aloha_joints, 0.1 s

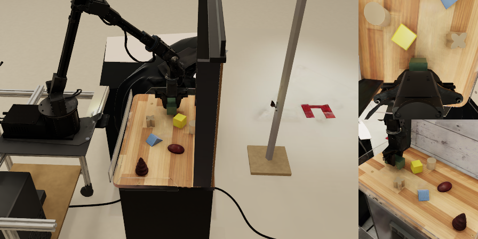R joints 25 22 21 2 48 107, 294 132 30, -2 -1 -100, -99 -10 2, 29. Camera 354 -801 712, -3 78 -62, 100 4 0
[0.445, 0.383, 0.362, 0.032, 0.839, 1.873, 0.52]

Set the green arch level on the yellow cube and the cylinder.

[0.417, 0.294, 0.322, 0.034, 0.937, 1.739, 0.31]
